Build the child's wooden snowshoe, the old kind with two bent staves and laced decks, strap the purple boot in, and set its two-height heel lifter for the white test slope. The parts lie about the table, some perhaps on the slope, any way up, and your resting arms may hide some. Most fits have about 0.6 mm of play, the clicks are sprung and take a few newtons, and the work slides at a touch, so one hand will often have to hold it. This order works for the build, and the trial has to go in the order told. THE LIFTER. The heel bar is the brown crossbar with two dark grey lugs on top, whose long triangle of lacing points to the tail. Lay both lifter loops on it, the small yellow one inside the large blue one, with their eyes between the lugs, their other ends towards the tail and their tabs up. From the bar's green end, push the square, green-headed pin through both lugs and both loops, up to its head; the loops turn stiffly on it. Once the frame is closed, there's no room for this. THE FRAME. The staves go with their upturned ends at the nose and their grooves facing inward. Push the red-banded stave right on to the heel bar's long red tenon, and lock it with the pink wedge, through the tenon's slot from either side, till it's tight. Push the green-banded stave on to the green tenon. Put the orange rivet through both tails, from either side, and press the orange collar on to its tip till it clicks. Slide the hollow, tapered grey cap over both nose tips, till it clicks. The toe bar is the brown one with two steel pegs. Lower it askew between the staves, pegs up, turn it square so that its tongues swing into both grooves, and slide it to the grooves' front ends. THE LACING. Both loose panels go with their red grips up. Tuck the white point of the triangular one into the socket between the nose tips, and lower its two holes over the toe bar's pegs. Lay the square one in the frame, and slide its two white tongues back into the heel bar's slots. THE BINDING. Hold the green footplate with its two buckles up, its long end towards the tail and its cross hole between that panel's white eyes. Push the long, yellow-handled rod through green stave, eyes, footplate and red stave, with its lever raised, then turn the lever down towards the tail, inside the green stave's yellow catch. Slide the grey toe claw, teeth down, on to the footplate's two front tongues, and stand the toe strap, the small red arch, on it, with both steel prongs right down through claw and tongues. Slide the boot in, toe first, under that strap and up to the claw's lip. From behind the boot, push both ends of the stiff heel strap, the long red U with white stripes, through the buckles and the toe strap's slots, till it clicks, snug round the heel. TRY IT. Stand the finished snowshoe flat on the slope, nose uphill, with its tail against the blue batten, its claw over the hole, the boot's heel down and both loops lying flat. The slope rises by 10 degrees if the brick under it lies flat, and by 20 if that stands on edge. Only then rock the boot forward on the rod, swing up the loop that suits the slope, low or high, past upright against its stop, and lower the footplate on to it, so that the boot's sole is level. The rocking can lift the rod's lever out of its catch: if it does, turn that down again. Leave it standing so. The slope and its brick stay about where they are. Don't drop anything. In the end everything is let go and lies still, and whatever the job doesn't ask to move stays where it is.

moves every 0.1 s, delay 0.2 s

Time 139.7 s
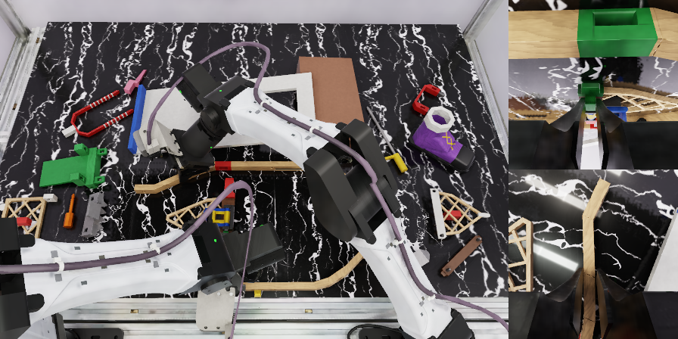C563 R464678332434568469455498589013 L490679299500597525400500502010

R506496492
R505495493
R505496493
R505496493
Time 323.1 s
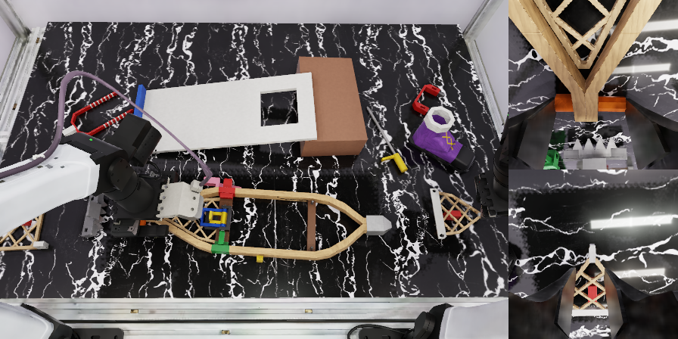C563 R617669313548588498495500400029 L451680312522598498492500400071

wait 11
R504506499
R509511497501500501500
R511513497
R511517497
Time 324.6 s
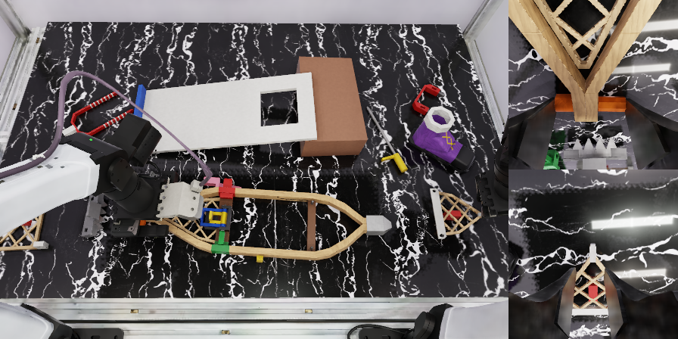C563 R618669313549587498495501400029 L451680312522598498492500400071

R506521496
R503523495498499502500
R502524495497499503500
R500523494497499503500
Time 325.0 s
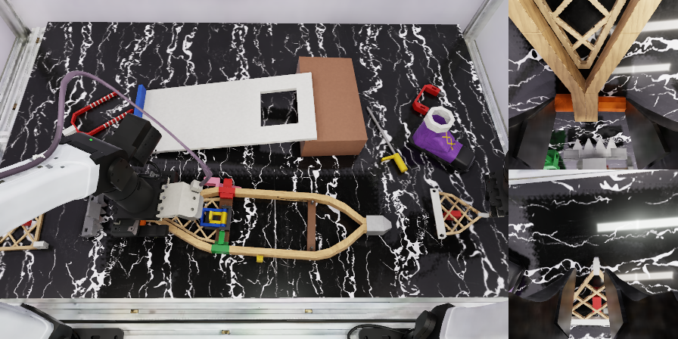C563 R622670314550587501494504400029 L451680312522598498492500400071

R500522495497499503500
R500522494497499502500
R500521494497499503500
R499519493497499503500
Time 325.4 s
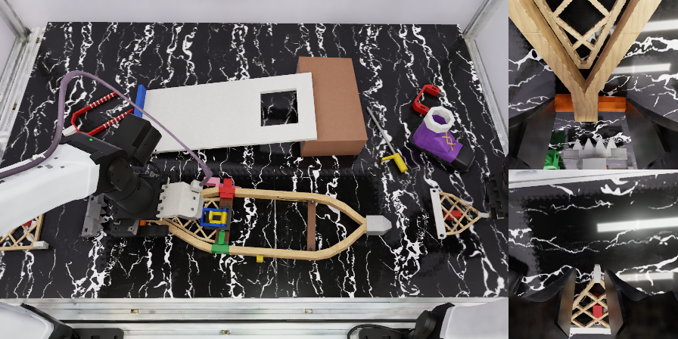C563 R623672314549587501494504400029 L451680312522598498492500400071

R498517493497499503500
R497516493497499502500
R496516492497499502500
R496516492496499503500
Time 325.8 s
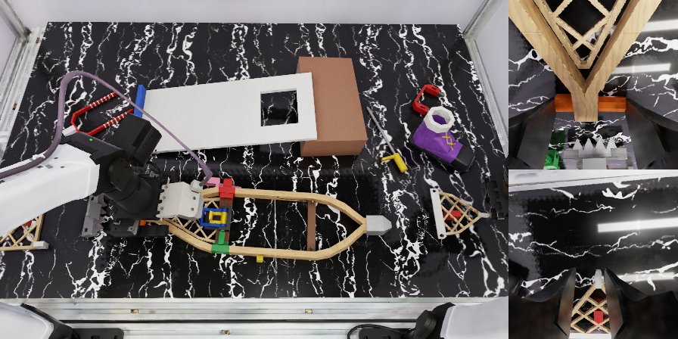C563 R624673314550587501494505400029 L451680312522598498492500400071

R496513493497499503500
R498508497
R499503499
hold
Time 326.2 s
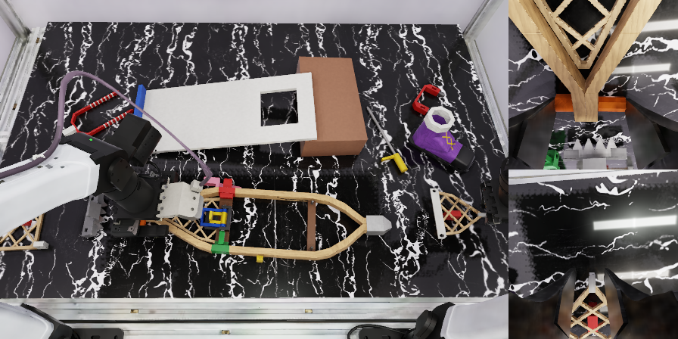C563 R623677312547588499495501400029 L451680312522598498492500400071

hold
hold
hold
hold
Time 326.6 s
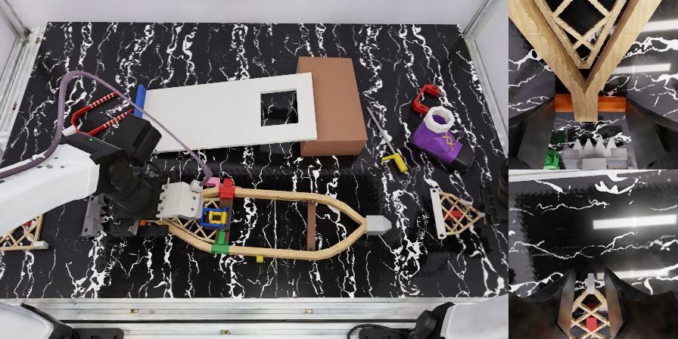C563 R623677312547588499495502400029 L451680312522598498492500400071

R500499500500500499471
R500499500500500499471
R500499500500500499482
R500499500500500500493
R500499500500500500493
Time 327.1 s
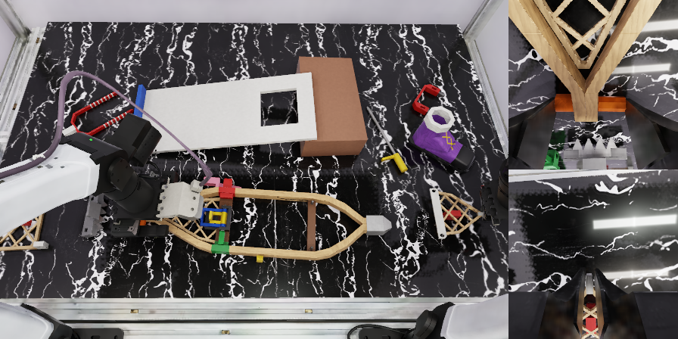C563 R623677312547588499495502400008 L451680312522598498492500400071

R500499500500500500493
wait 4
R499488500 L500500500500500500514
R498477500 L500500500499500500506
R482464505504494497493
R469452513509489495493 L500500501500500500495
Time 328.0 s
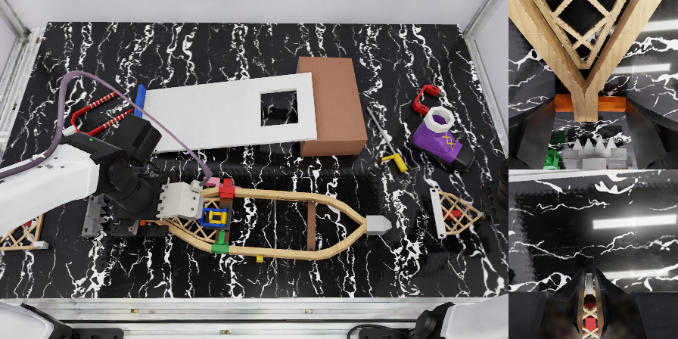C563 R622677311546589497495500400008 L451680312522598498492500400080

R454443521515484493493 L498489502
R445444520516481494493 L496479503
R442450516515482496493 L501468507498488497500
R442454513514482497493 L507461511495476494500
